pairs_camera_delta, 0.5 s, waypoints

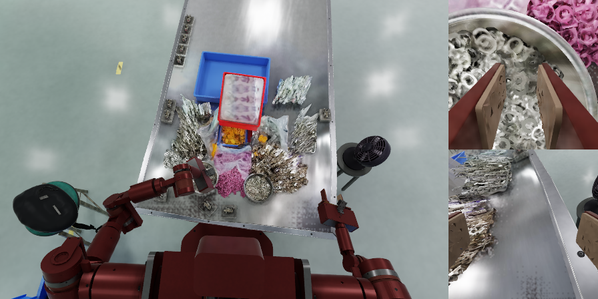R 448 191 1089, 6 -69 72, 93 31 22, 74. L -68 129 1167, 29 22 93, 42 84 -33, 19. Camera 1167, -1 -37 -93

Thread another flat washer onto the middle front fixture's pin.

R: position x=+1 y=-2 z=-2 | L: position x=+1 y=+2 z=+4 rotation rx=+0.1 ry=-0.3 rz=+0.0 grip=-1
